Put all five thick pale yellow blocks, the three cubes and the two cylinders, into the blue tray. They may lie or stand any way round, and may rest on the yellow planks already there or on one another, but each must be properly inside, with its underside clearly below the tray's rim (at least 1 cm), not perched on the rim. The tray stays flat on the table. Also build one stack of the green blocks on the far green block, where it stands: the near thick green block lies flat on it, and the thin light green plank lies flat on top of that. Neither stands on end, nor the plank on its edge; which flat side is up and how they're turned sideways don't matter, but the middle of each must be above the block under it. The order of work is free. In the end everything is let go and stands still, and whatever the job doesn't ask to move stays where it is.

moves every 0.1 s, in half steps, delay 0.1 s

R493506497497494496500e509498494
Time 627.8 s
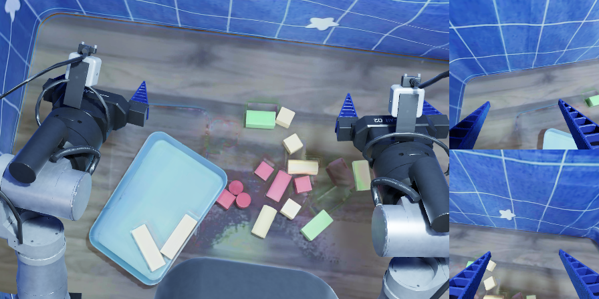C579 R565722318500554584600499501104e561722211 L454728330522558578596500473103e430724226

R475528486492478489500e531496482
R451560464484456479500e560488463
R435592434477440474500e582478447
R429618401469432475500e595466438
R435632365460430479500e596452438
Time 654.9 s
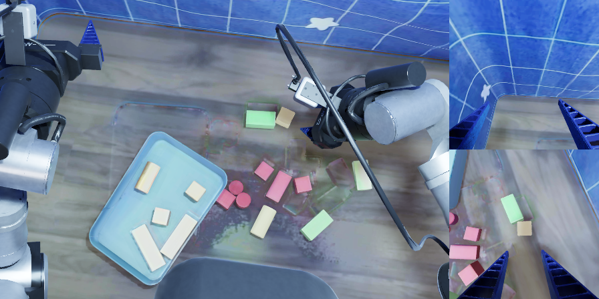C579 R540766319455587522544500590051e590695244 L436703343505547588600500495103e416716244

hold
R487526506
R472552513
R477546508
R480546512
R475556517
R481542506
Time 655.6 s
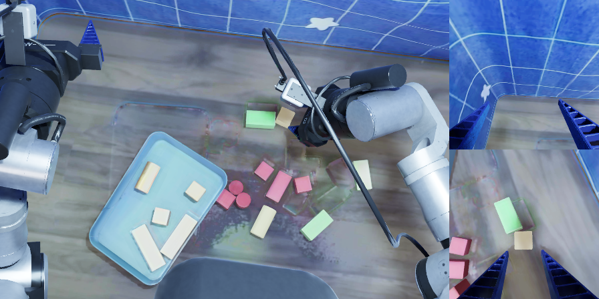C579 R534776323454586523544500590051e583698246 L436703343505547588600500495103e416716244

R493524505
R493520507
R492516503500500498466
R498510500498500498466
R498504502500500500479
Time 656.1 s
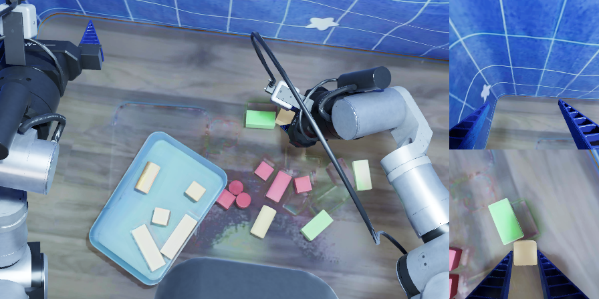C579 R531782324455587522544500590033e578700248 L436703343505547588600500495103e416716244

R500502500500500500488
R500480498500500500488
R502456498500500498488
R500434502e533470504
R499424504e532466508
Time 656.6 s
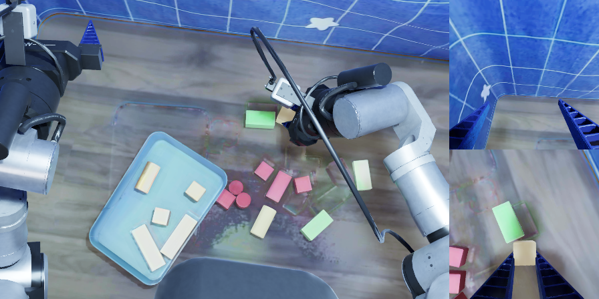C579 R531775324455587522545500589030e581698248 L436703343505547588600500495103e416716244

R498454502
R496486501
hold
hold
R477488486
R452476472
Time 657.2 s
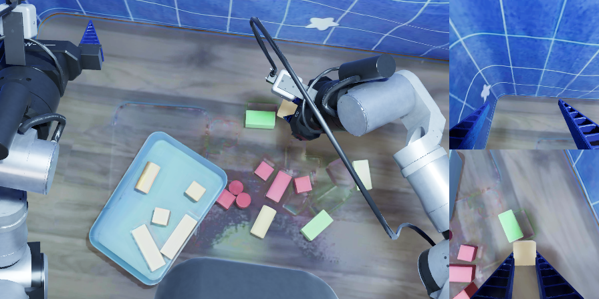C579 R530768323456587522545500589030e584695249 L436703343505547588600500495103e416716244

R450478472
R452486472
R445490467
R432488461
R457492475
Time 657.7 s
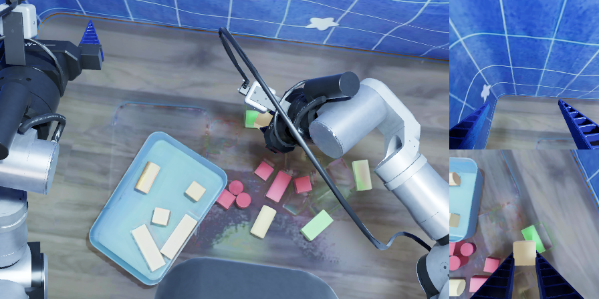C579 R516764315456587523545500589030e583696248 L436703343505547588600500495103e416716244

R457498475
R448502469
R431500458
R459500475
R457502475
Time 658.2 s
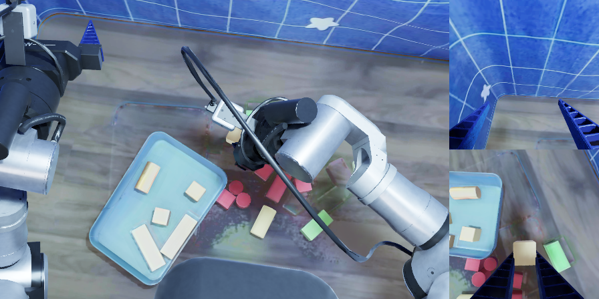C579 R504763308455587522544500590030e578699248 L436703343505547588600500495103e416716244

R448502469
R432500459
R459500475
R459500475
R448500471
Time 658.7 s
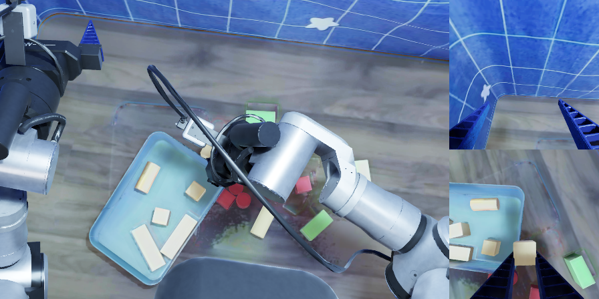C579 R493763302456587522545500589030e573702249 L436703343505547588600500495103e416716244

R432500459
R457500475
R459510477
R451522474
R440528462
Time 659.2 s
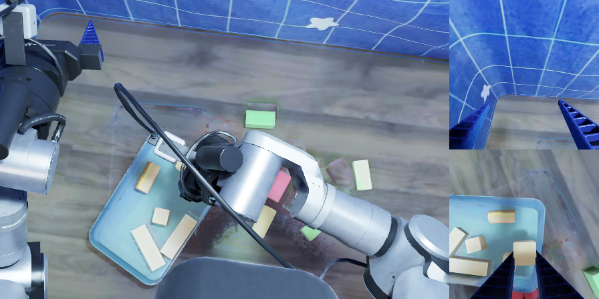C579 R480764295456587523544499590030e565705249 L436703343505547588600500495103e416716244

R463548476
R484568489
R499570494e497506494
R499552496e498500502
R504540501
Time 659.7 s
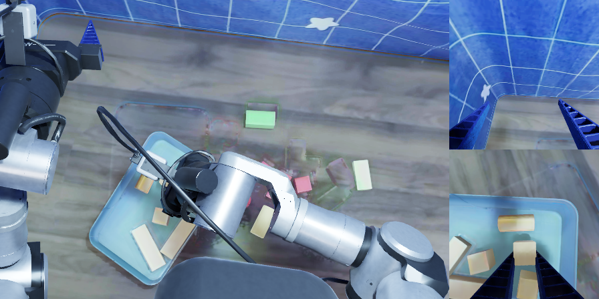C579 R473777291455587522544500590030e559709246 L436703343505547588600500495103e416716244

R504524501500498500514
R502510498500498500513
R500504500500500500510
hold
R502470500
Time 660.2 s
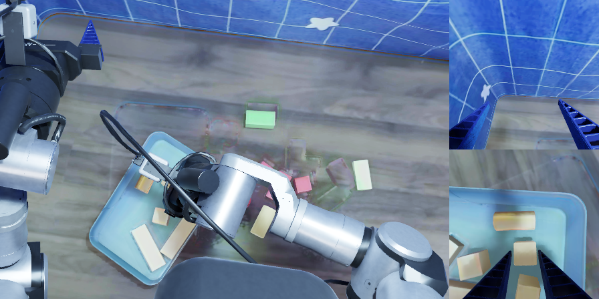C579 R473781291455586522544500590042e559708247 L436703343505547588600500495103e416716244

R500438500
R495408505500500502529e514468534
R497402505500500502529e513462540
R497438507504498499517
R498478502
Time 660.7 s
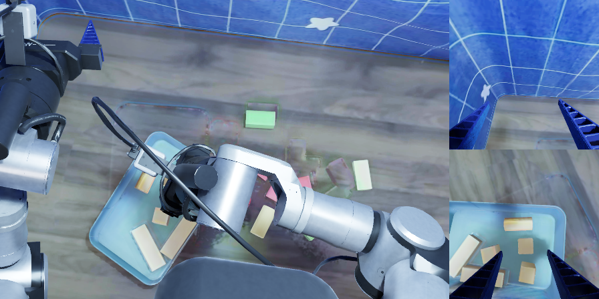C579 R473765291455587521544501590070e562704252 L436703343505547588600500495103e416716244

hold
hold
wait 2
R522504488495500495500e511492504
R580510457484500477500e534470518
R653512424473500454500e556444530
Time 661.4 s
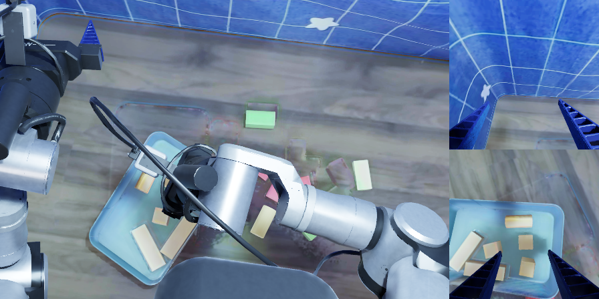C579 R480765286462591516544502590071e565699254 L436703343505547588600500495103e416716244

R697498411473500442500e567426533
R697482420478502443500e562428525
R637478447487502460500e539448515
R555488480495500483500e515478505
R509496496
